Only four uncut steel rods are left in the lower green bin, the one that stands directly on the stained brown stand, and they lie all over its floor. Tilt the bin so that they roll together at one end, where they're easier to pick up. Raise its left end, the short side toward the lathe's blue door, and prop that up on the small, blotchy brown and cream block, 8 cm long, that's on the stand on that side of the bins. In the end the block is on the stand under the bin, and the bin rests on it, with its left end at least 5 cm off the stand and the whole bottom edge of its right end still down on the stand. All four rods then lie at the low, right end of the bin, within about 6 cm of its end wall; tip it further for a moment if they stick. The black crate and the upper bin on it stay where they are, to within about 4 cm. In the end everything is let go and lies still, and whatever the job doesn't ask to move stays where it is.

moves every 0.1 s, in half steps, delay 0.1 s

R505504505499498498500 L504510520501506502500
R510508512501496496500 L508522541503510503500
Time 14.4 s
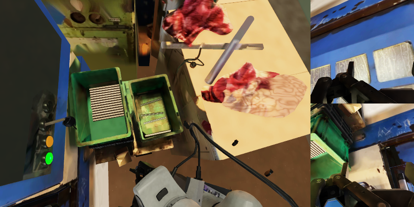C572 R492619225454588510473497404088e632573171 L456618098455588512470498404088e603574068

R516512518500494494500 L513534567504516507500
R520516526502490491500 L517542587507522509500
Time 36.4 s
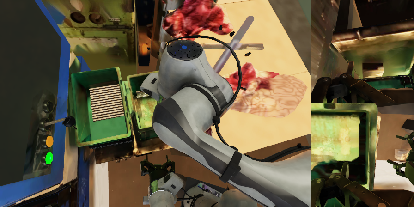C572 R523647277503598480524479405087e593550200 L520696243501578563400500502089e528568139

R502504506
R502506506
R501504504
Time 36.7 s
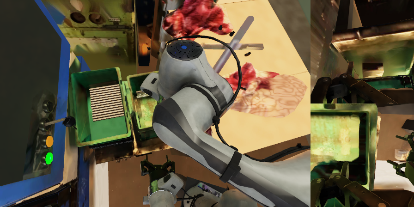C572 R523647277504598480523480405087e593550200 L520696243501578563400500502089e528568139

R501504504
R501506504
R502506506
R502506506
R502506506
R502506506
R502506506
R500504506
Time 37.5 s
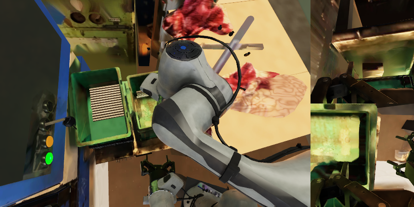C572 R523647277504598480523480405087e593550200 L520696243501578563400500502089e528568139

R499504504
R499502504
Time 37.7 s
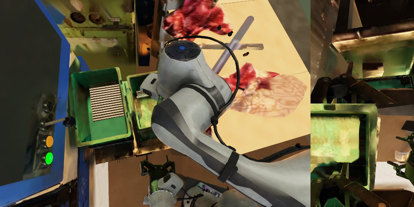C572 R523648277505598480523479405087e592550200 L520696243501578563400500502089e528568139

hold
hold
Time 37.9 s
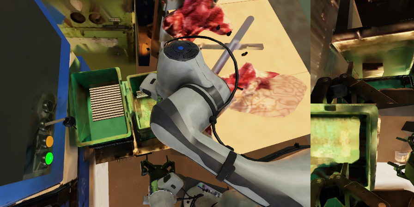C572 R523648277506598480523479405087e592549200 L520696243501578563400500502089e528568139

hold
hold
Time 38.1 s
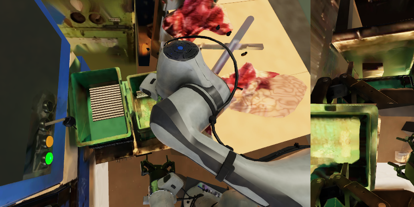C572 R523648277506598480523479405087e592549200 L520696243501578563400500502089e528568139

hold
hold
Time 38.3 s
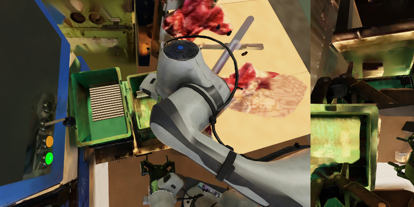C572 R523648277506598480523479405087e592549200 L520696243501578563400500502089e528568139

hold
hold
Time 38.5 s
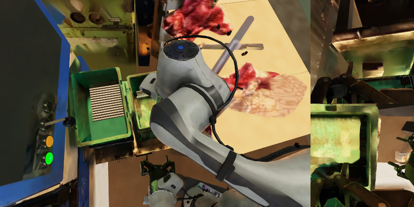C572 R523648277506598480523480405087e592549200 L520696243501578563400500502089e528568139

hold
hold
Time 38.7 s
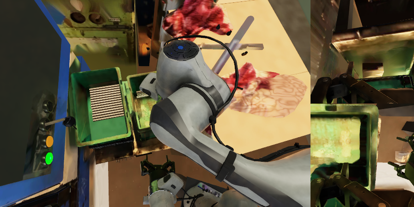C572 R523648277506598480523480405087e592549200 L520696243501578563400500502089e528568139

hold
hold
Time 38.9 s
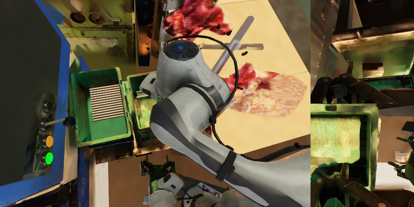C572 R523648277506598480523480405087e592549200 L520696243501578563400500502089e528568139

hold
hold
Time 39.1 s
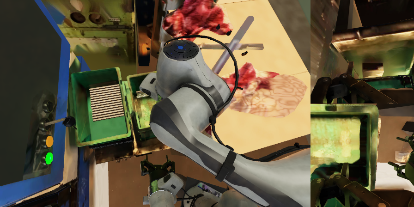C572 R523648277506598480523480405087e592549200 L520696243501578563400500502089e528568139

done
